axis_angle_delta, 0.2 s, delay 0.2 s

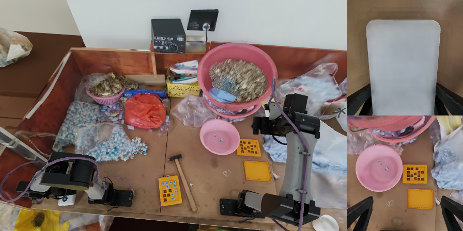R 272 -338 302, 47 3 -88, 2 -100 -2, 90. L 29 513 17, 26 3 -97, 20 -98 2, 67. Camera -156 23 981, 55 2 -83, 8 -100 2

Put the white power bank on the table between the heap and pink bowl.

right position: 0.0 0.0 0.0
left position: 2.3 0.4 7.2; rotation: 0.90 0.37 -0.22 0.7; gripper: 2.7
